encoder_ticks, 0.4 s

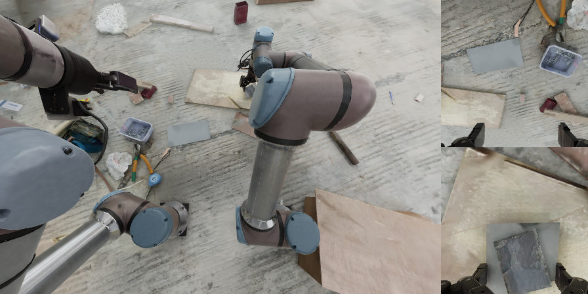R joints 87 -49 78 -118 -90 -15, 725 -146 32, 0 0 -100, -21 98 0, 83. L joints 71 -127 112 -102 -80 -16, 371 303 422, 48 1 -88, -1 100 1, 88. Camera 95 12 737, 34 2 -94, 3 -100 -1
3039,1493,2937,701,1023,1882,83,2858,601,3323,889,1133,1865,88

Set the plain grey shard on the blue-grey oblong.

3038,1488,2934,705,1025,1882,80,2858,601,3323,889,1133,1865,88
